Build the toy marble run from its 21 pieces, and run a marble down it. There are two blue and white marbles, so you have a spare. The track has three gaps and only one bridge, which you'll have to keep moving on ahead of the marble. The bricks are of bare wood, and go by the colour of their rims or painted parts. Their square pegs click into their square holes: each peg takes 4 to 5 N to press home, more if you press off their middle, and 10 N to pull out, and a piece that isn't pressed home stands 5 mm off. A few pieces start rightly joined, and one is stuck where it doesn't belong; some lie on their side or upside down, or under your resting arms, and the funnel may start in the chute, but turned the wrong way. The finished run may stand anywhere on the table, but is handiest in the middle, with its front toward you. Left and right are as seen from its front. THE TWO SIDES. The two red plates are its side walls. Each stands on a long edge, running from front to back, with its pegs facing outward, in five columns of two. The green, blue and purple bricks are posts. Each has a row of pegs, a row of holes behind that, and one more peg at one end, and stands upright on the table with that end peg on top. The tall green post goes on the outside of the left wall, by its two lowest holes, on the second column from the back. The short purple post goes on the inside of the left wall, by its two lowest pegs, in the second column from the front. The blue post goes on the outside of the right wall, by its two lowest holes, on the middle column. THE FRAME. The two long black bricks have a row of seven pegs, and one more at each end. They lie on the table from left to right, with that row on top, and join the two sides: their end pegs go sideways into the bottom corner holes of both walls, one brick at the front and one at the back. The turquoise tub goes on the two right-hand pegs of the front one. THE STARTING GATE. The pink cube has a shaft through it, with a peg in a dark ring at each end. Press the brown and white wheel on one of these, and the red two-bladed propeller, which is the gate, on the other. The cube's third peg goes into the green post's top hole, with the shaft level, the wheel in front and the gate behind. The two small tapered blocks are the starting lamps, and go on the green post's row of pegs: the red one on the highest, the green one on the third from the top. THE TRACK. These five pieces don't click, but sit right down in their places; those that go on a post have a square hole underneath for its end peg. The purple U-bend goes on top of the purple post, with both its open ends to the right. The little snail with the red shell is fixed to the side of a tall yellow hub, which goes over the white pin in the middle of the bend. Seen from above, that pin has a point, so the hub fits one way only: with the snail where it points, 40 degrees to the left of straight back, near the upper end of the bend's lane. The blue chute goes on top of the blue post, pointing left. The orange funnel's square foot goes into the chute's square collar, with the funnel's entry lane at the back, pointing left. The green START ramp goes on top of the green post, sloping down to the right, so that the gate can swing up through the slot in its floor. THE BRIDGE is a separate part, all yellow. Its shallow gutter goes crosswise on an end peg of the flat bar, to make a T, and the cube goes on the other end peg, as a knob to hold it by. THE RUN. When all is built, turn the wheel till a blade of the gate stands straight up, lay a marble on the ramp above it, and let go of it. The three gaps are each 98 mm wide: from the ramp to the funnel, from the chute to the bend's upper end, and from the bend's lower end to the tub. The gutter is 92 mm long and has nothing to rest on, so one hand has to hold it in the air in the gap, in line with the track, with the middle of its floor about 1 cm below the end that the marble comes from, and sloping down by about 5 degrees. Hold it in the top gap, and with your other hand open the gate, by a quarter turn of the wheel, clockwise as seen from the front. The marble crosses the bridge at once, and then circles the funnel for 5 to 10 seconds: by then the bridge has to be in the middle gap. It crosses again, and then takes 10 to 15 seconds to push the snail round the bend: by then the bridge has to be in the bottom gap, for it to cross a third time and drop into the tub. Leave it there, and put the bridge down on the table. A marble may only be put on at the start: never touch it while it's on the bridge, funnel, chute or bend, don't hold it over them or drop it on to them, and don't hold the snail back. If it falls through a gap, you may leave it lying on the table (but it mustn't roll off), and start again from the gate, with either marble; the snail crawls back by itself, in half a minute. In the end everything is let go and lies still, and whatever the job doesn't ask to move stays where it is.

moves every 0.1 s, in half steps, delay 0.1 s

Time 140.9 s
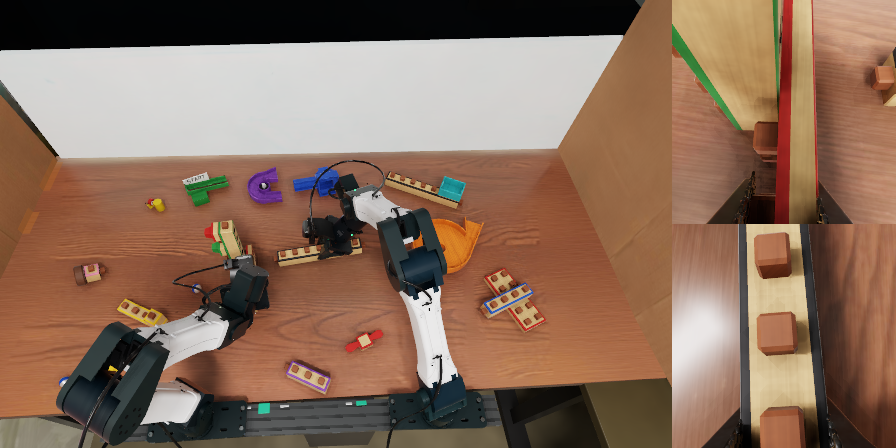C556 R493739387444582489483501598032 L451731360489569571599499517027

R457488510497500512490
R462492504495500512490
R462494502497500510490
R462496502497500510490
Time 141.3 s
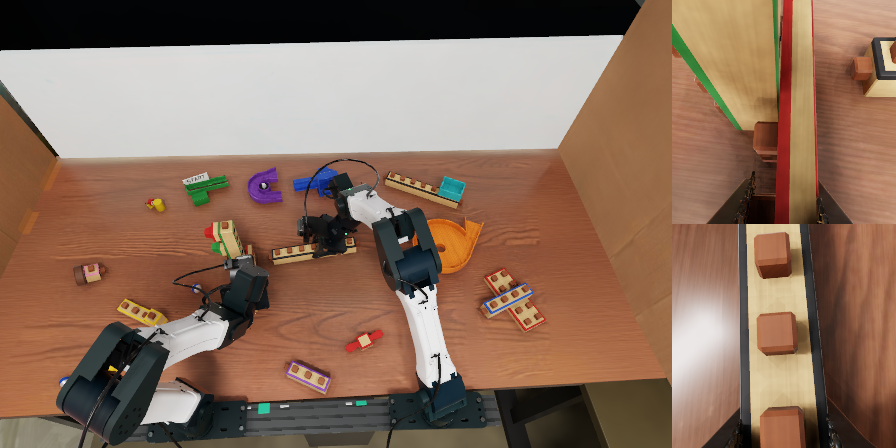C556 R489739388443581488483502599032 L451731360489569571599499517027

R460498502497500510490
R460500502497500510490
R466500502498500508490
R470500500498500508490
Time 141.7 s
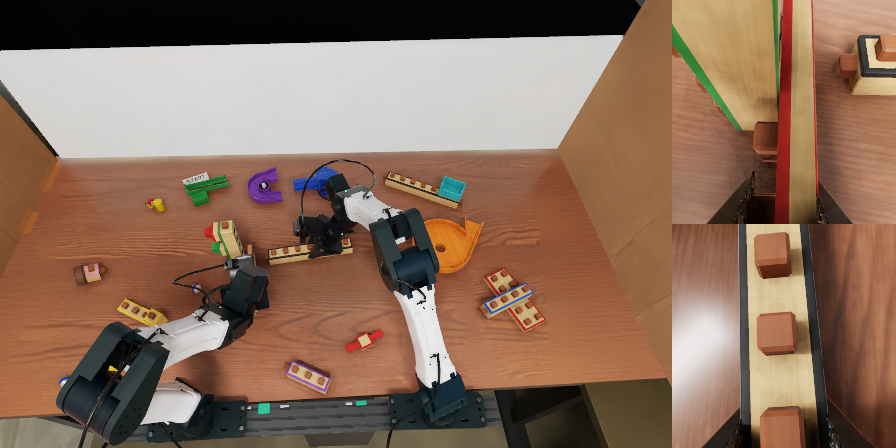C556 R487739387442580488483502599032 L451731360489569571599499517027

R476500503498498508490
R478500503500498508490
R478498503500498508490
R480498501498498506490
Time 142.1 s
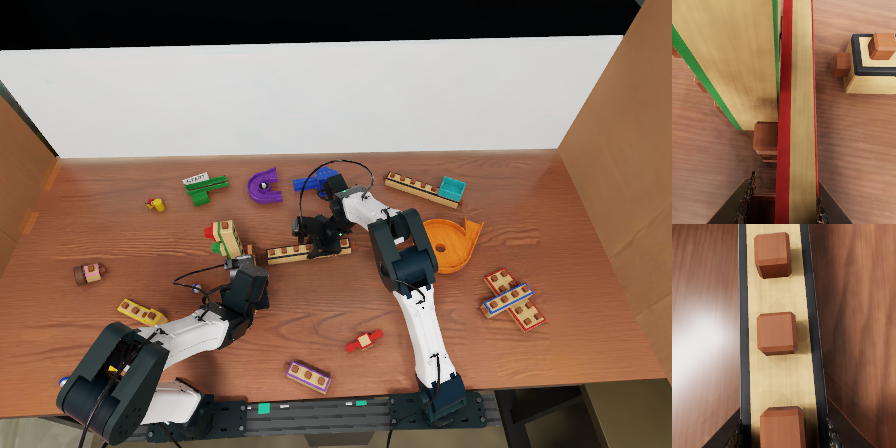C556 R486740387441580488483502599032 L451731360489569571599499517027

R480498501498498506490
R480498501500498506490
R480498501500498506490
R480498501498498506490
R480498501498498506490
R480498501500498506490
R480498501500498506490
R482498499498498506490
R482498499498498506490
R476500499498498506490
R470500496498498506490
R466502494
R462502494
R466502494
R474502497
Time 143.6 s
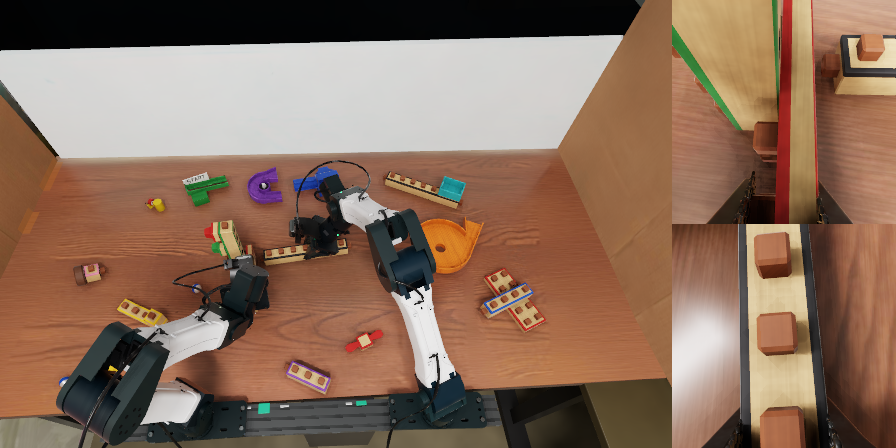C556 R484740387441580488483502599032 L451731360489569571599499517027

R478502499
R480502501
R480502501
R480502501
R480502501
R480502501
R484502499
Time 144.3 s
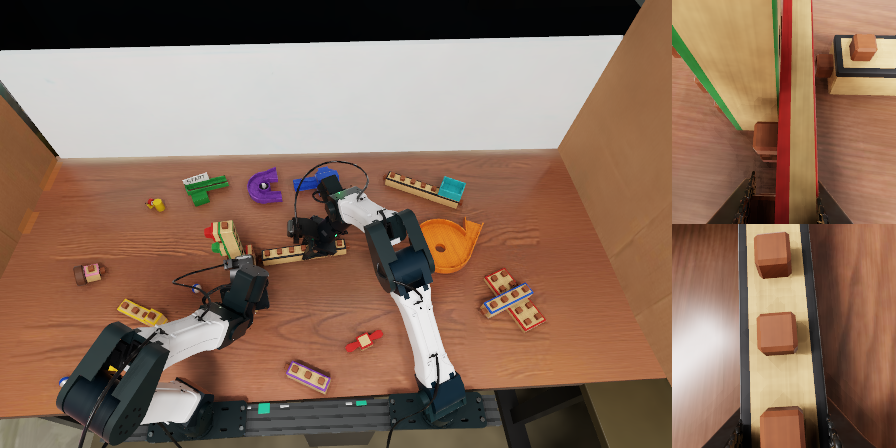C556 R482740387441580488483502598032 L451731360489569571599499517027

R488500497
R494500498
R494498500
R496498500
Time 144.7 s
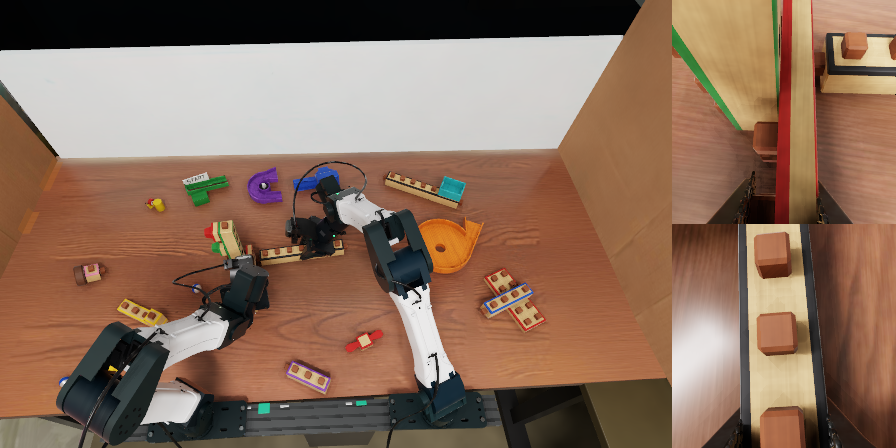C556 R481740387440579487483503598032 L451731360489569571599499517027

R496498500
R496498500
R496498500
hold
R496498500
R496498500
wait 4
R494498498
R490500497
R486500497
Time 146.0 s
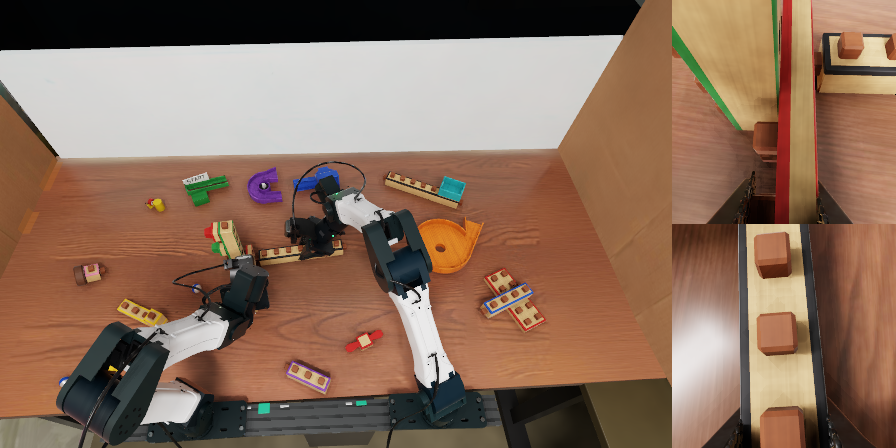C556 R480740387440579487483503598032 L451731360488569571599499517027

R486500497
R488500497
R490502497
R494500498
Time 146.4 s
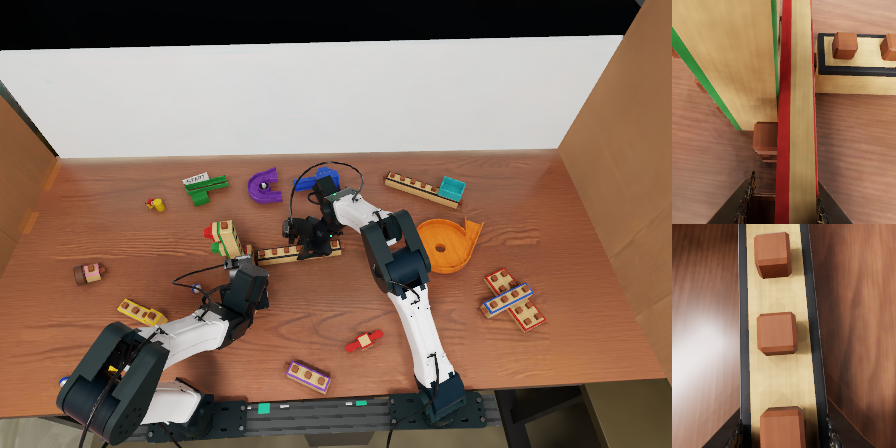C556 R479740387440579487483503598032 L451731360488569571598499517027

R494500498
R494502498
R496500498
R496500498
R494500498
R496500498
R496500498
R496500498
R494500498
R494500498
R482496495502498504490 L512496503500504496490
R468494492502496508490 L520494505502508492490
R459488488501494512490 L535490510503514488490
R457480485499492514490 L549488515505520484490
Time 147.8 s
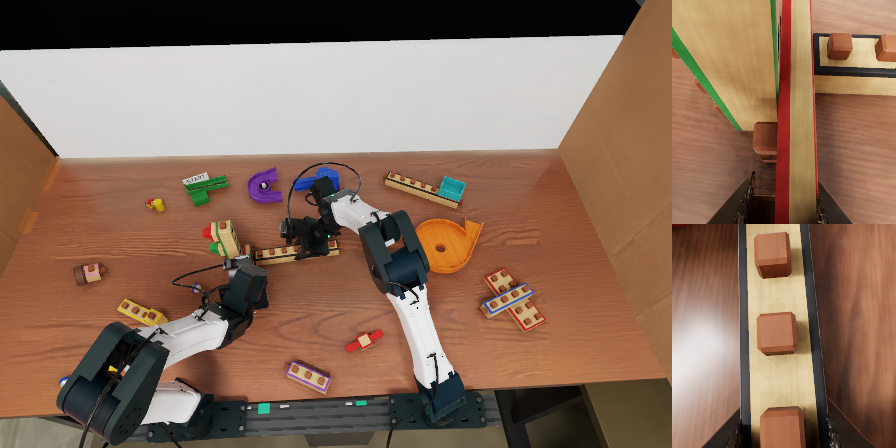C556 R477740387439579488482501598032 L450731360487569571598499518027

R447474481499490518490 L567484520507526478490
R435466476501486524490 L585480525508534472490
R441468473499486522490 L583482519505534474490
R444468471497486522490 L581482515503532474490
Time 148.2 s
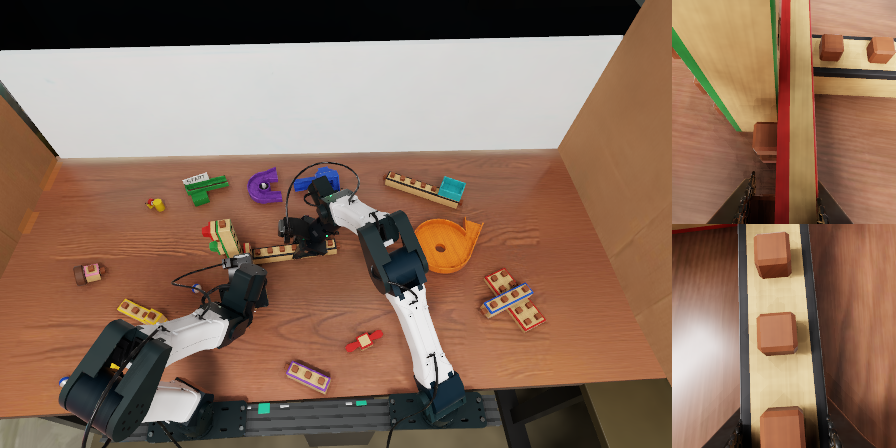C556 R476740388438578490483500599032 L450731362487567573598499518027

R461478474497488516490 L560486505501524480490
R479486479495492510490 L538492500499516488490
R491492483496496504490 L522496495498508494490
R503498486496498500490 L507498490496502498490
R505500488 L503500490496500500490
R506500492496500500490 L500498492
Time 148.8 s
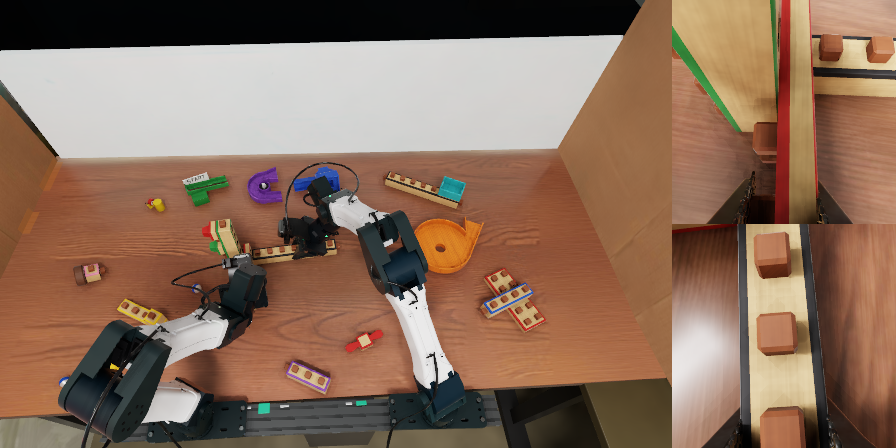C556 R476740387439578489483501599032 L450731361487568572598499518027

R506500494 L502500494
R506500494 L502500494
R506500494 L502500496
R506500494 L502500496
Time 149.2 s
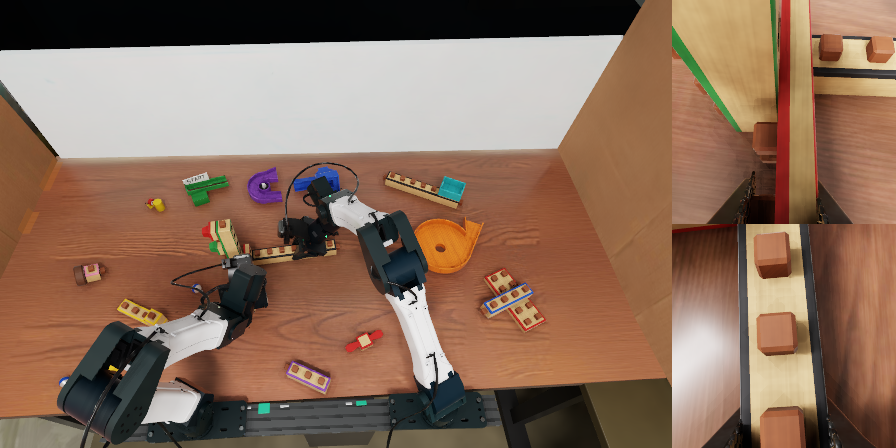C556 R476740387439578489483501599032 L450731361488568572598499518027

R506500494 L502500496
R506500494 L502500496
R506500494 L502500496
R506500494 L502500496
R506500494
R506500496
R506500496
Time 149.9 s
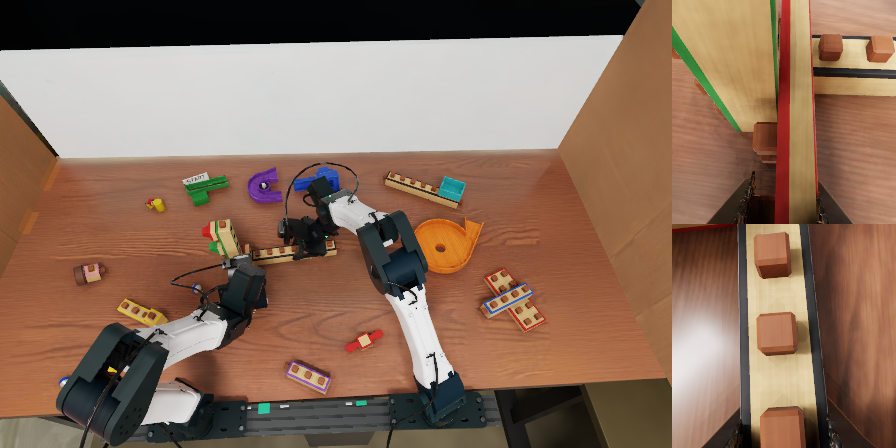C556 R476740387439578488483501598032 L450731360488569572598499518027

R506500496
R506500496
R502500498498500500527
R500500500500500500527
R504492502500500500522
R512484505
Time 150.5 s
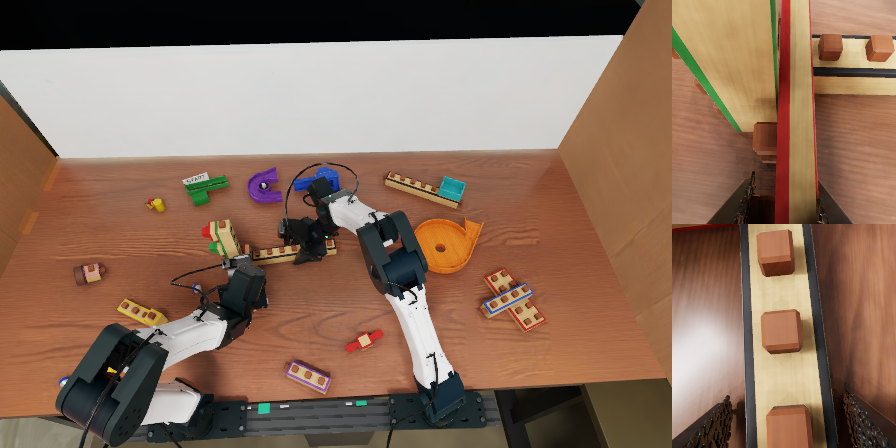C556 R476740386439578488483502598057 L450731360488569572598499518027

R518472507
R523460513506500502500
R535440524510502505500
R550420533512506507500
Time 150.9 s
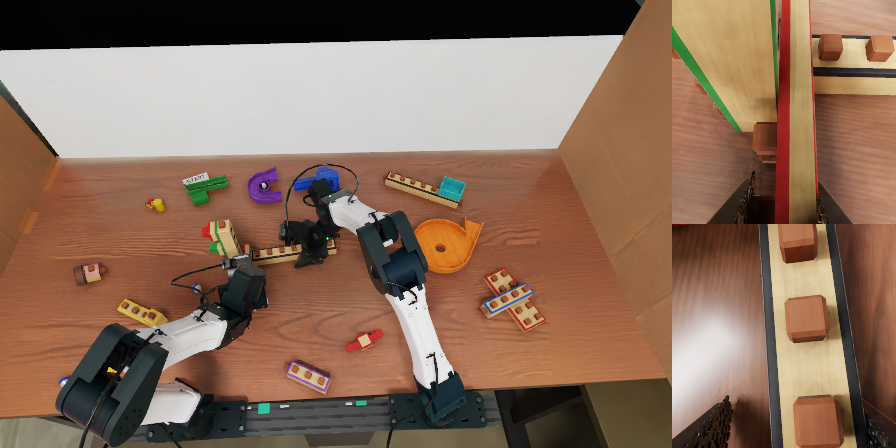C556 R478741384441579484482507598058 L450731360488569572598499518027

R570410542514518507500
R577406549518528509500
R566424538516526507500
R568446530510534505500
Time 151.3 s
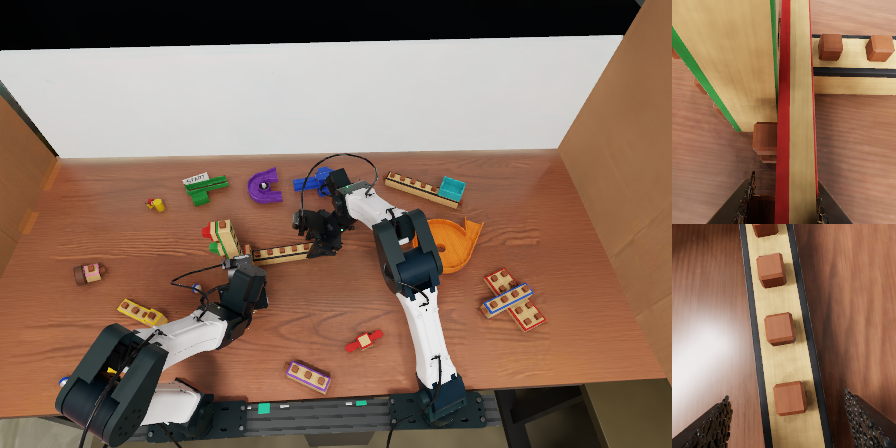C556 R488733389439579492491504600058 L450731360488569572598499518027

R573462528506542502500
R584466529504552502500
R590462535504556502500
R590460535504558500532
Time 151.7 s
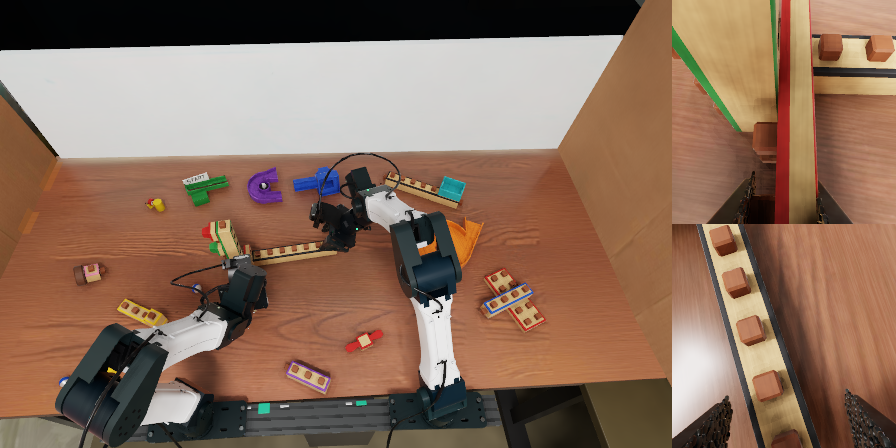C556 R497730393437578507511501599058 L450731360488569572598499518027

R590462535504558500532
R590464533504560500514
R594466533502560500500
R594466533502560500500
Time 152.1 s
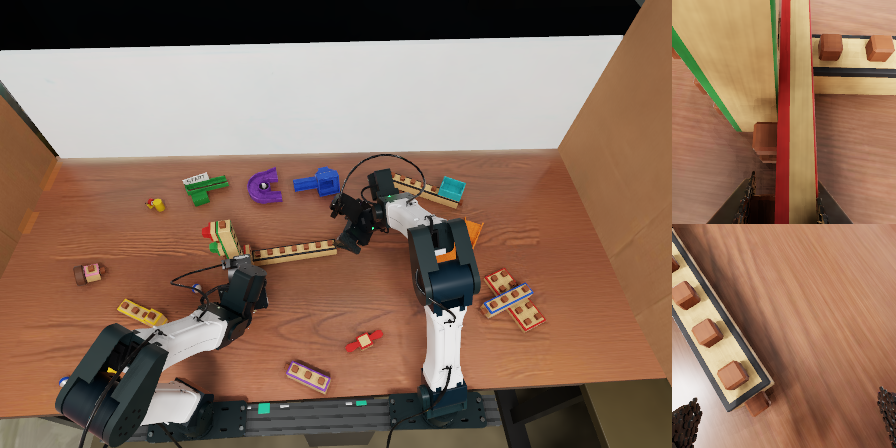C556 R509727397441577525538499593089 L450731360488569572598499518027

R596466534504560500500
R596466534506560500500
R596466532506560500500
R598466532506562500500
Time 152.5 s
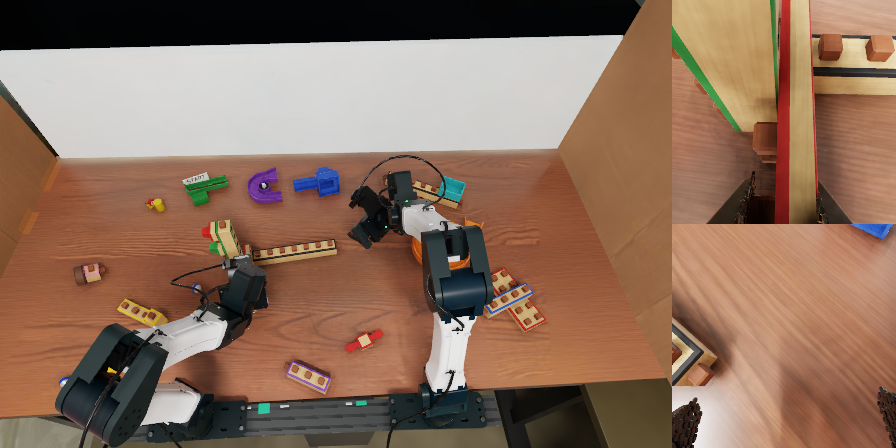C556 R521725402450576540562499578089 L450731360488569572598499518027

R598468532506562500500
R600466532506562500500
R602466530506562500500
R602464530506562500500
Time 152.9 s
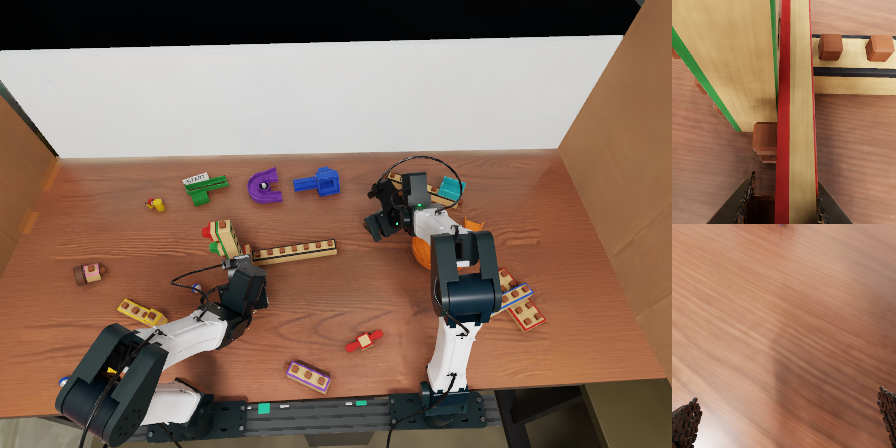C556 R533724407462576553581500558089 L450731360488569572598499518027

R604464530508562500500
R604462530508564498500
R607462528508564498500
R607458528510564499500
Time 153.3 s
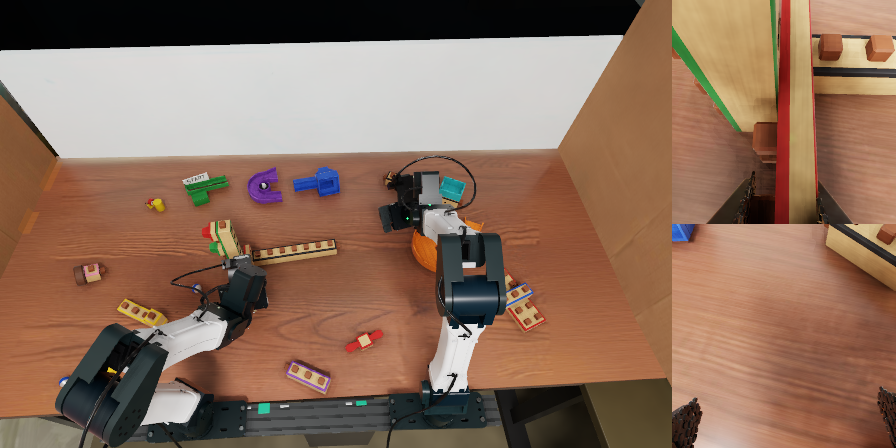C556 R545723411478576561594501534089 L450731360488569572598499518027

R608452532512564499500
R610450536514564497500
R610444542514564497500
R610446542514564497500
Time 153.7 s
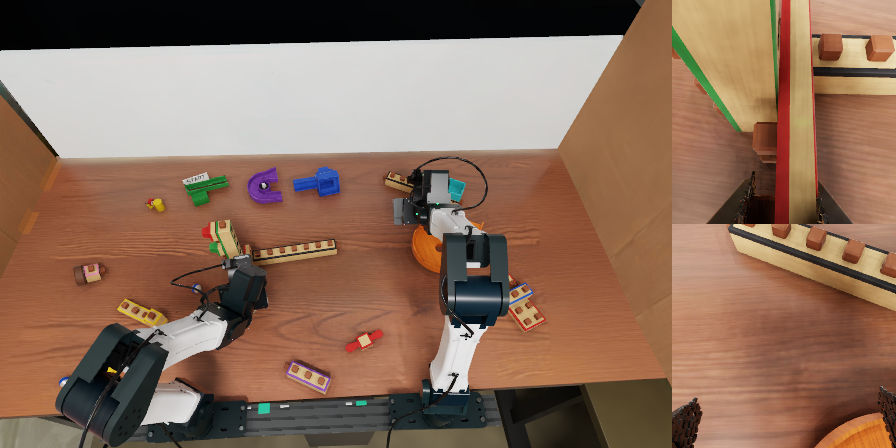C556 R558722414495576565600501506089 L450731360488569572598499518027

R608458538512562497500
R587474525508550496500
R579480521506544496500
R573478520506538496500
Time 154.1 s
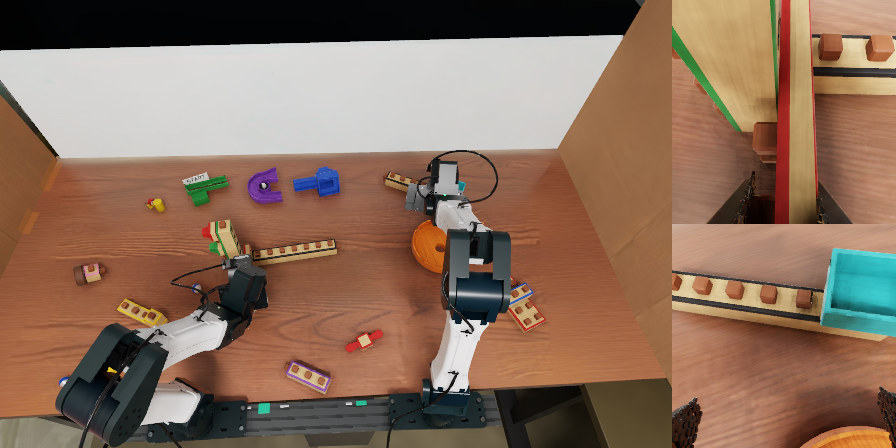C556 R568718419511574567598501482089 L450731360488569572598499518027

R573474524508536496500
R569474520508534496500
R557476515508526494500
R547482515506520494500
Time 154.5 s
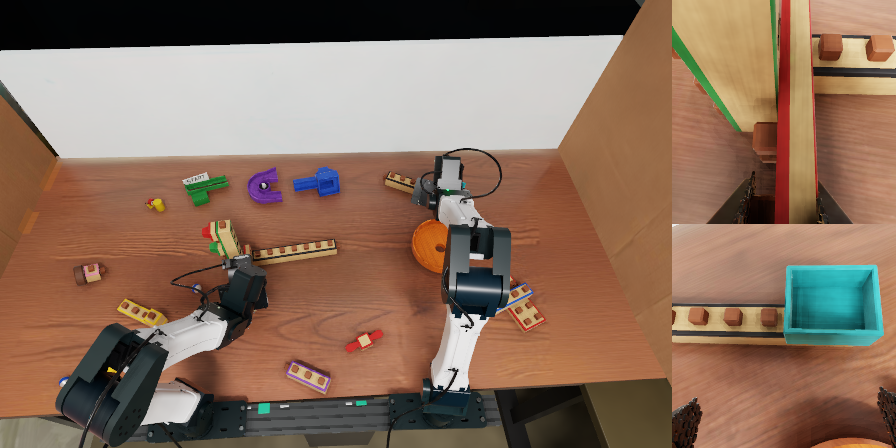C556 R574718421519574565595502469089 L450731360488569572598499518027

R543484517506516494500
R543488518506514494500
R543488518506514494500
R543486520506514494500
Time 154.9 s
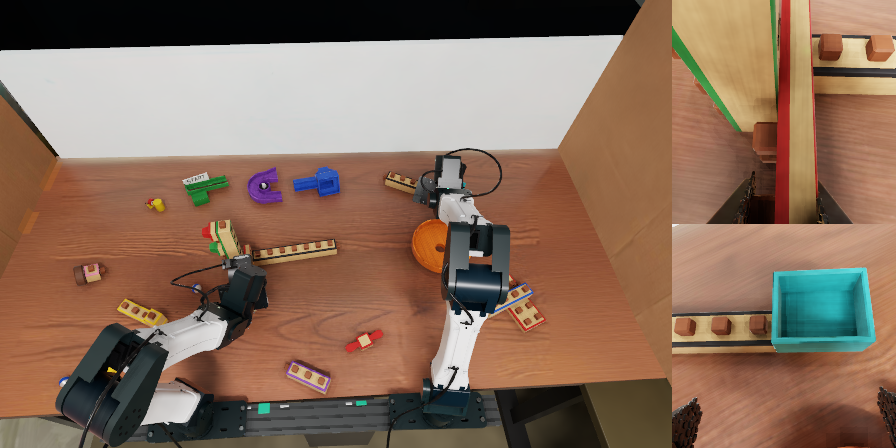C556 R576719422521574564594502466089 L450731360488569572598499518027

R541482518508512494500
R539478514508510494500
R535476512508510492500
R533476512508510492500
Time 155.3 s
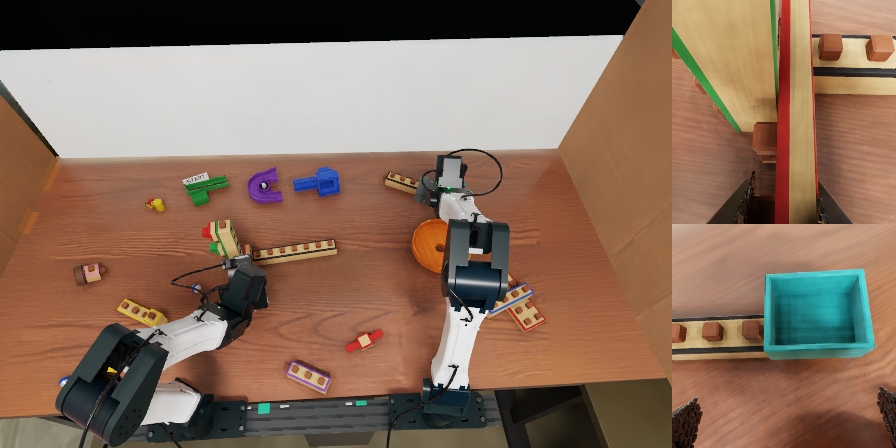C556 R577721423522574563594502465089 L450731360488569572598499518027

R533476512506510494500
R531476510506510494500
R531476510506508494500
R532478508506508494500
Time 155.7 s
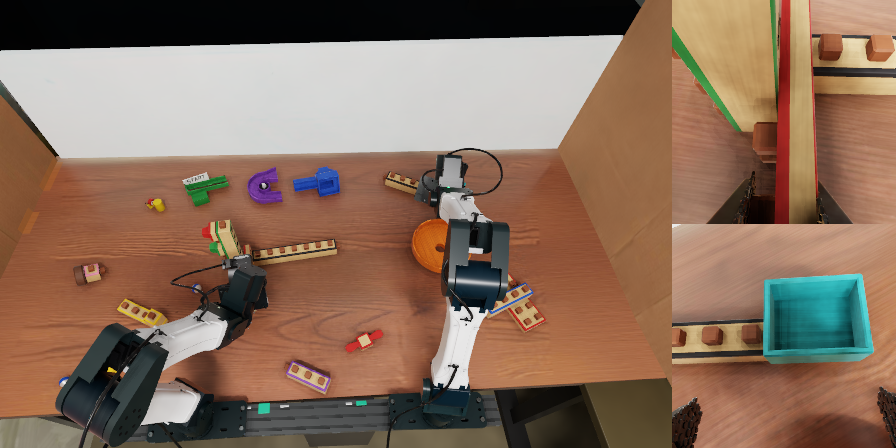C556 R577720424523574564593502464089 L450731360488569572598499518027

R532478508506508494500
R532478508506508494500
R532478508506508494500
R532478508506508494500
R528478508506508494500
R516484507504506494500
